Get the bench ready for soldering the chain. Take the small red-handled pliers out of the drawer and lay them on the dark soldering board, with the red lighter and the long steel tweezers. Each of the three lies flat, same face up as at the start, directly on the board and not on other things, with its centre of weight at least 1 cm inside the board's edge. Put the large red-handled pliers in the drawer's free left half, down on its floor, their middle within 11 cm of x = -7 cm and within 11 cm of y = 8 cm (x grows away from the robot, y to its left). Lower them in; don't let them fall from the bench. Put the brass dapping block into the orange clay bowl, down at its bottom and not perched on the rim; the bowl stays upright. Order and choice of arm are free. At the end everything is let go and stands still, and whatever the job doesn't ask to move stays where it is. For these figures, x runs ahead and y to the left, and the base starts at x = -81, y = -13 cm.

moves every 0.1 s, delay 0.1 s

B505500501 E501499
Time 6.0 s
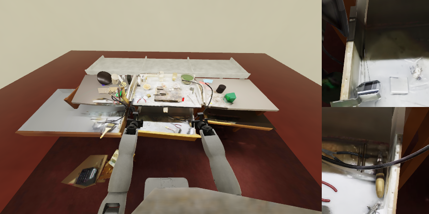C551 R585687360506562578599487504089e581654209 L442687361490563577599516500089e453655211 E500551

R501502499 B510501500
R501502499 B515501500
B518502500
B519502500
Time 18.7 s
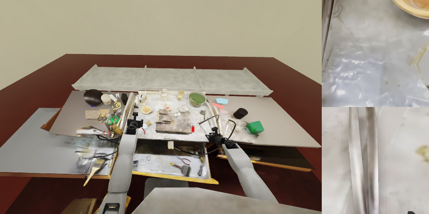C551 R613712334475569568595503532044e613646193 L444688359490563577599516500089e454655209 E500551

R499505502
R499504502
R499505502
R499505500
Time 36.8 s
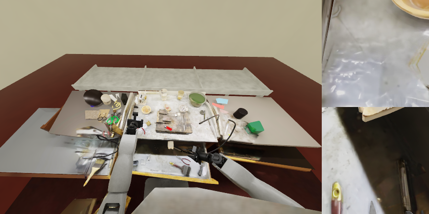C551 R558709291434568533545500589041e645624191 L444688359490563577599516500089e454655209 E500551

R507536498
R504526498e488511499
R503525499499500499500
R504531498
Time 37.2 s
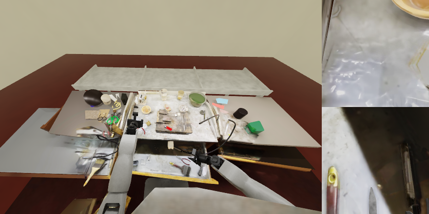C551 R561721290435569532544500590041e642627191 L444688359490563577599516500089e454655209 E500551

R505536500499500499500
R505527499
R503525499
R504529499500500499500
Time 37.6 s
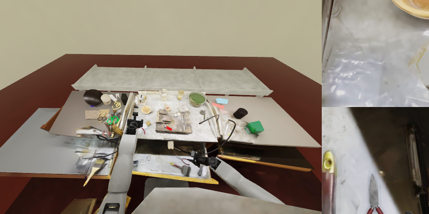C551 R563732289436570531544500590041e637632192 L444688359490563577599516500089e454655209 E500551

R507537499
R504526498
R502526499499500499500
R503530499
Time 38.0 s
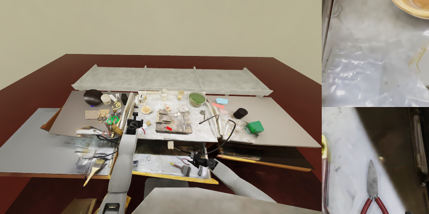C551 R565744288437571531544500590041e632636195 L444688359490563577599516500089e454655209 E500551

R507537501499500498500
R503526500
R501522499500500500505
R502520500500500500505
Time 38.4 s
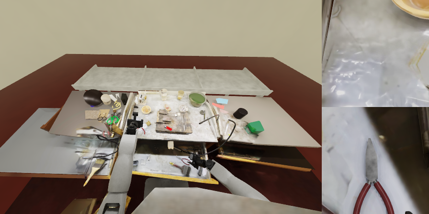C551 R566756288438573530543500590041e626640198 L444688359490563577599516500089e454655209 E500551

R505522501
R503519500
R500514500
R500511500
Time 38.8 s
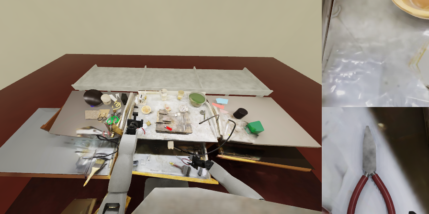C551 R568763288438573530543500590045e622643201 L444688359490563577599516500089e454655209 E500551

R500509499
R501508500500500499500
R501508500
R501508500
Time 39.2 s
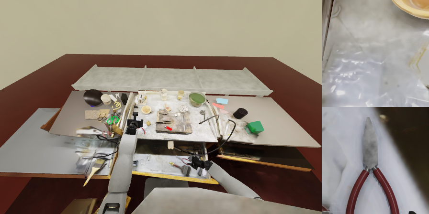C551 R568766287439573529543500590045e620644203 L444688359490563577599516500089e454655209 E500551

R501508500
R500505500
R499502500
hold
